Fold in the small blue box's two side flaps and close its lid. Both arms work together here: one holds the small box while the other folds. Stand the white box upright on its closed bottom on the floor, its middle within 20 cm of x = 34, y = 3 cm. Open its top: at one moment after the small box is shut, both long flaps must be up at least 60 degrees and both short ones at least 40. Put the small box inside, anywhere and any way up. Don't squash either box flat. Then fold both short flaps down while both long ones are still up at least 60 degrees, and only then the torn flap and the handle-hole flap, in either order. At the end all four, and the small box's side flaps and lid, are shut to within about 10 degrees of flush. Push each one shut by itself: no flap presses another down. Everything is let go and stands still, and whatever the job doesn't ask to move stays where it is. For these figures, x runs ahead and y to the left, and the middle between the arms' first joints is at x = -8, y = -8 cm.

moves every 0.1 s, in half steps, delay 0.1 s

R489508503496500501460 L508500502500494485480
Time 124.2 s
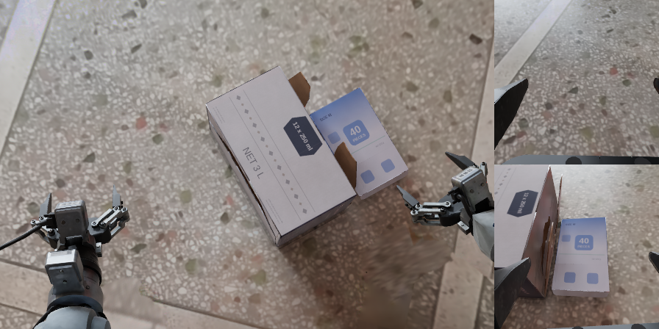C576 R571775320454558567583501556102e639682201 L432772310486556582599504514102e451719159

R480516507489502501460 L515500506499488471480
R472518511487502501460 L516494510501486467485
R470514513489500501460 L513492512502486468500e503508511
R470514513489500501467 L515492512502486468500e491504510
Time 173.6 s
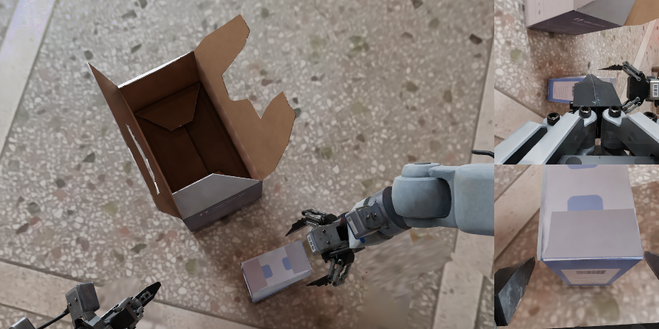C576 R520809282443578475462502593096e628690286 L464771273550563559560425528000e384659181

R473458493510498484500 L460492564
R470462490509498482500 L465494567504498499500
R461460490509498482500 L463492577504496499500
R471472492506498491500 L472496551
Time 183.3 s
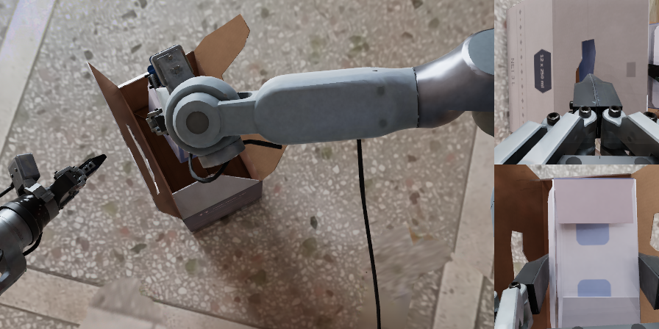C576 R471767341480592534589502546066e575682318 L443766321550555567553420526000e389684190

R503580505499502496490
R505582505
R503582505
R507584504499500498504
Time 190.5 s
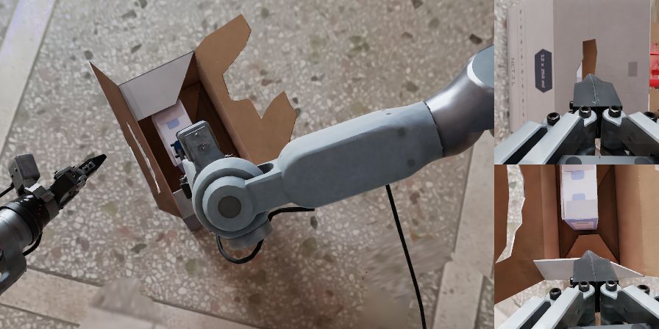C576 R482769316482592534589500545000e580683317 L443766321550555567553420526000e389684190

R528514441e501490504
R516534471
R503558495
R505552495
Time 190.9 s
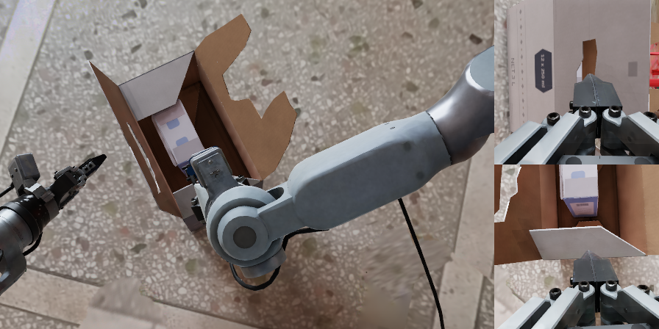C576 R486775308482592534589501546000e580684317 L443766321550555567553420526000e389684190

R496540515
R480534538e480492507
R478538552e478492506
R479536555
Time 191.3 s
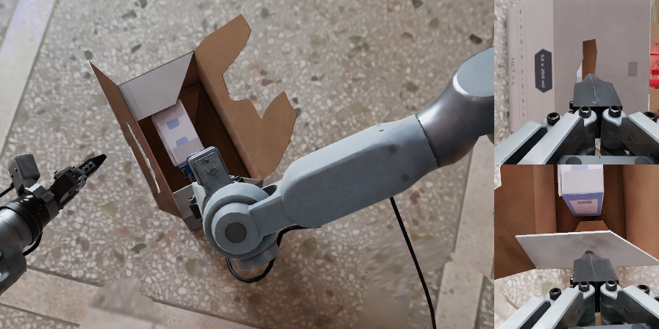C576 R483783313482593533589501546000e577686316 L443766321550555567553420526000e389684190

R486544544
R492550531
R498552514
R500548506
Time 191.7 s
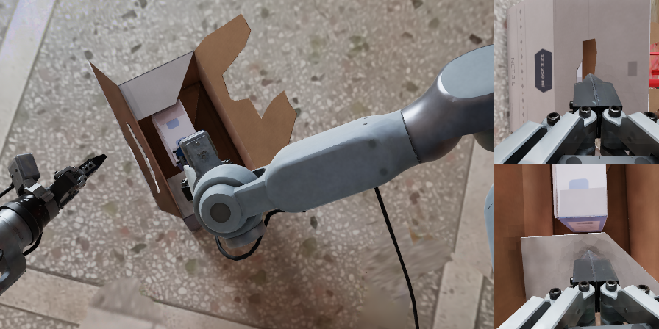C576 R480792320482592534589501546000e574687316 L443766321550555567553420526000e389684190

R502530501
R504512501e504514493
R512472493e521500499
R523436485
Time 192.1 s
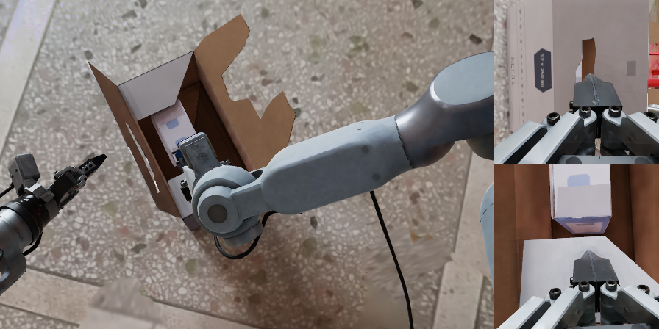C576 R481794320483593534589500545000e575688315 L443766321550555567553420526000e389684190

R519414474
R520412470
R529418462
R531420461
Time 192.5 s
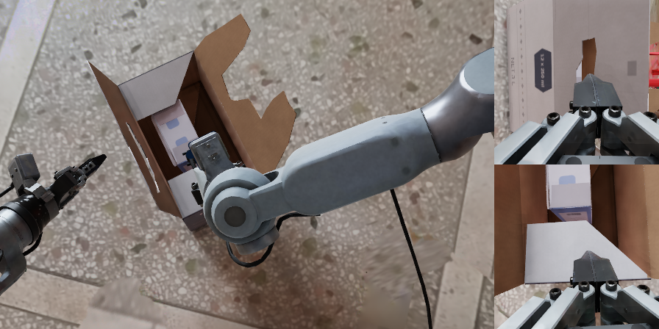C576 R486780315483593534589500545000e581684317 L443766321550555567553420526000e389684190

R532420459
R532420459
R517450476
R503480490e500480508
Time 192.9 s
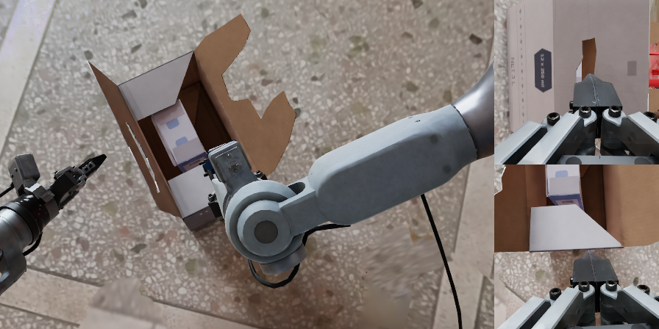C576 R493765308483593534589500545000e587679318 L443766321550555567553420526000e389684190

Re496484507
hold
hold
hold
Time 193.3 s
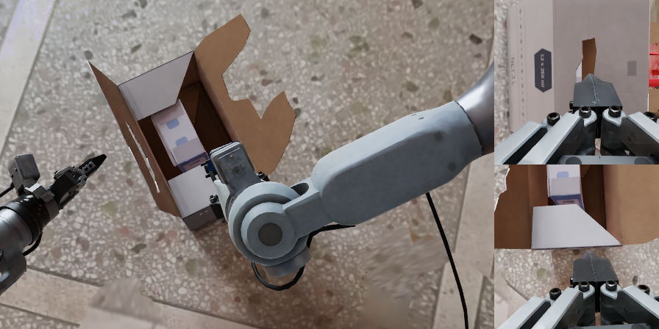C576 R493764308483593534589500546000e591676317 L443766321550555567553420526000e389684190

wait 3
R529502499493500512500
R558504501487500526500
R560506501490502516500
R549506494490500514500 L525496515501500498500
R546504498489498520500 L552492528
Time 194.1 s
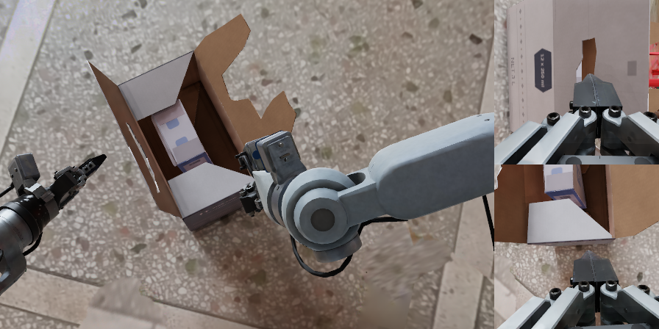C576 R501764308470591528588515545000e608672312 L444766321549555567553420526000e389685191

R562510502487500517500 L565488534
R556510509489500520500 L566490532499500504500
R557510517488502522500 L566494532497500510500
R558514522487502517500 L570490531497502510500
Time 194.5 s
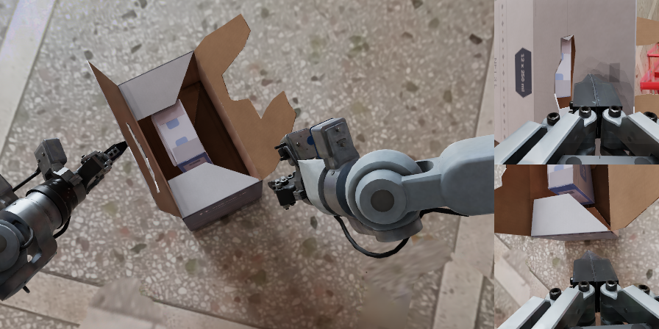C576 R510765309455587520583533544000e627666299 L454766327547557567555421528000e392692196

R557514528489502518500 L568500531495502511500
R557516534489502520500e553480433 L568510533494502513500
R558518532489502518500e542486445 L565510530495502511500
R554516539489504518500 L559522526493502512500
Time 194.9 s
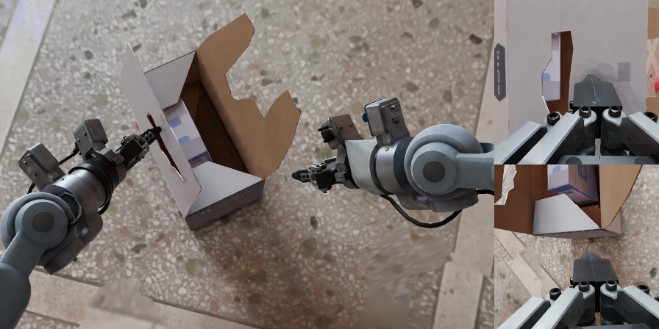C576 R519766313442580512577549541000e639661287 L466768334542564564562428531000e397700205

R552516539489502520500 L555534527492502514500
R551518541490502516500 L552536524494500513500e546546545
R543520542490504516500 L540546521494500513500e547544540
R529518547489502518500 L537558516492500514500
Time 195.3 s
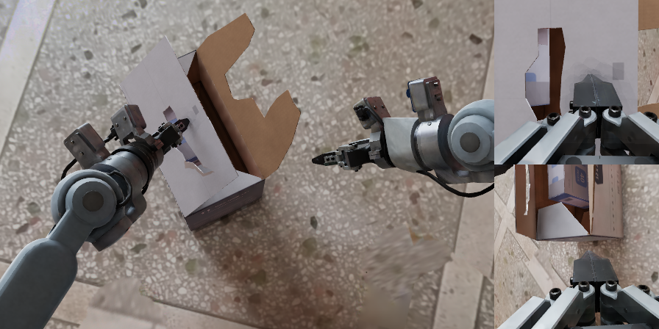C576 R526767320430571506568563537000e643659282 L477774339536571561569436534000e405709214

R527522545490502514500 L531558515490500514500
R508522556490502514500 L524556511493500512500
R489520563490502516500 L514558510495500511500
R487518557493502511500 L510550503494500509500
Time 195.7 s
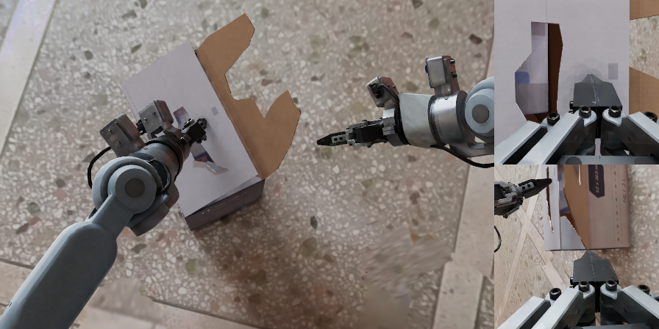C576 R526770330420560500558576530000e639663287 L483787342528577557575445537000e414715222

R485518556495502509500 L506540502494500507500
R472516559493500511500 L503534505497500505500
R468516566493500512500 L501538502496500507500
R465496532497502505500e477522517 L500524500
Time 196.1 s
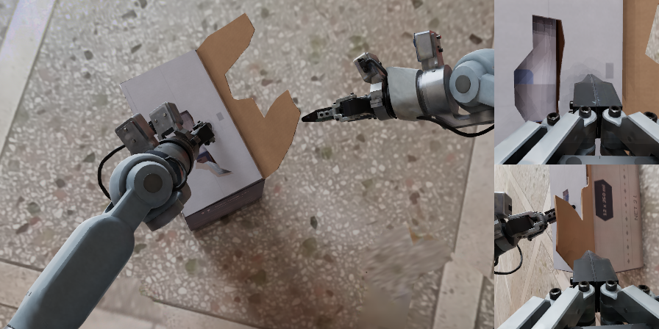C576 R520772341415553497550582527000e632668294 L484793343525580555577449538000e417717225

R460480496 L501512496e509508496
R455466474501500498500 L498512493e506506493
R451468473503498497500 L484488481498500499500
R451470475506500493500 L470462471499500498500
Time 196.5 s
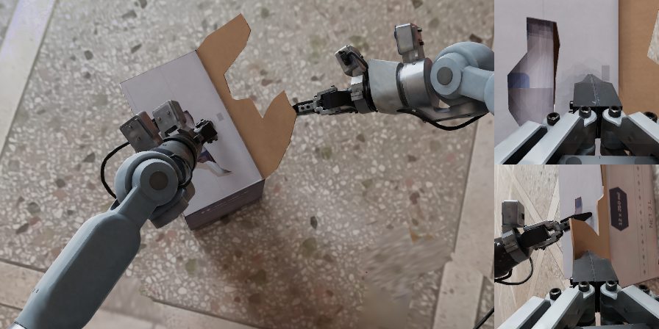C576 R512768339417556499553580527000e630670295 L483793342525580554578450538000e417717224

R448468472506500493500 L467446475503500497500
R444474469505498491500 L474434481505500495540
R442482470505498491500 L472436474503500497540
R440484469506498493500 L471438478503500497540
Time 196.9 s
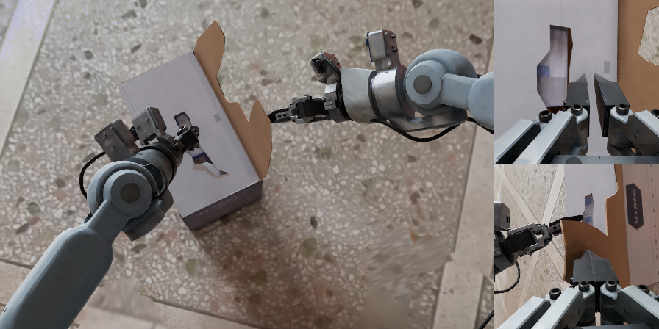C576 R502764334421561501559575529000e629669297 L476783336526579555576448539027e410712218

R442496468506498491500 L473438478503502495533
R442504468505498491500 L468440473503502497520e472476457
R444506469504498493500 L467442475503500497510e474478458
R448516472505500491500 L470442473
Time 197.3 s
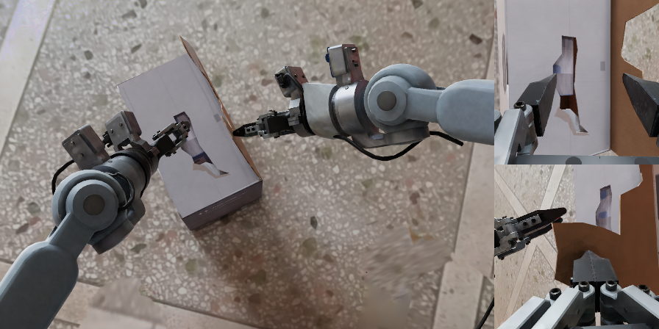C576 R492765329425566503563571532000e624672301 L470773332528578556575446538058e404707211

R448524470505500489500 L464440474503500497500
R451528466505498491500e461538514 L467442475503500495500
R458538470505498491500e460542510 L467444475
R461546475503500490500 L468440473503502497500
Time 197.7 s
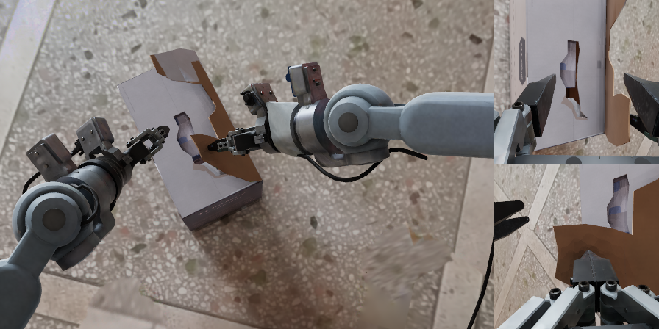C576 R481770323430571506568564536000e615678305 L462761326530577557573443538059e396699203

R464546478503500490500 L467440475505502497500
R473552485505500489500 L467444475505500497500
R479560486505500489500 L468442473503500497500
R481562487505500489500 L467444475503500497500
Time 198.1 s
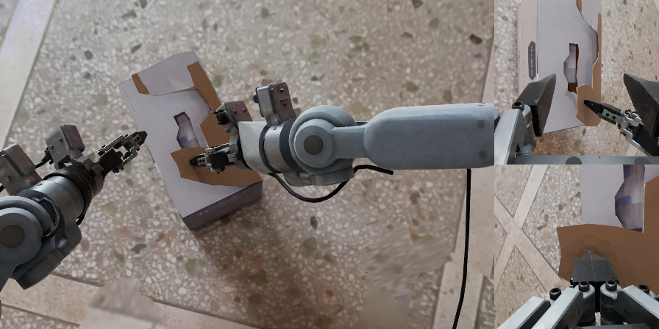C576 R475778320434575508572559538000e607684308 L455751321532575558572441537059e391690197

R489564489503502488500 L483466487
R492566492503502490500e467542491 L498490493
R499564496505500491500e474540487 L505498497
R501560496502500492500 L504496499
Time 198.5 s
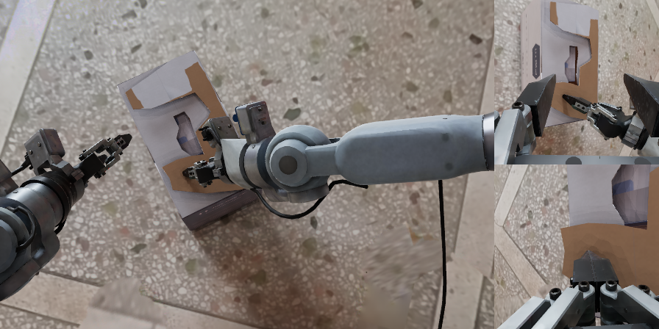C576 R471791318440579511576552540000e599691308 L452746319532574559571440536059e388683193

R502534501 L504496499
R506516502 L502496501
R528490505
R543464509498502499500
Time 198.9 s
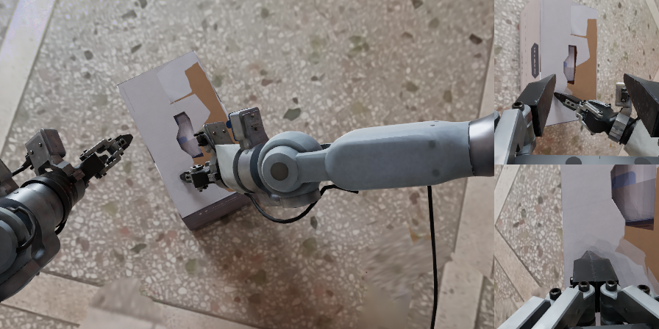C576 R472793318441580511576551540000e599692307 L452746319533574559571440536059e388683193

R540446513
R532438511499500504540
R534436511499498504540e554474485
R535440516499500504540e553476481
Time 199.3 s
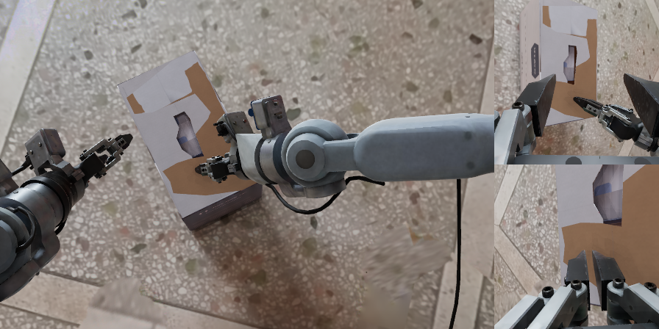C576 R479784320440579511576552539017e607686306 L452746319533574559571440536059e388683193

R536440514499500504533
R541442511497500503521
R537440516498500506511
R538440514
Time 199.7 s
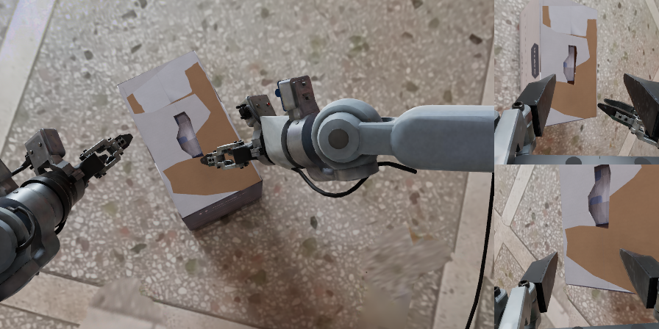C576 R487772323438578509574555538059e617680303 L452745319533574559571440536059e388683193

R540440513499500504500
R537442516
R539442517499500504500e543474470
R540442515498500506500e544474466 Le495490503
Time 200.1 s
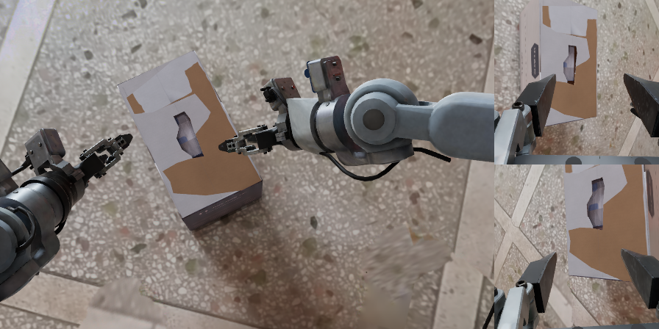C576 R496760326436576508573557538060e627672298 L452745319533574559571440536059e388683193

R536448514 Le495490503
R523468508
R516470508499500502500 L502504499
R519472505
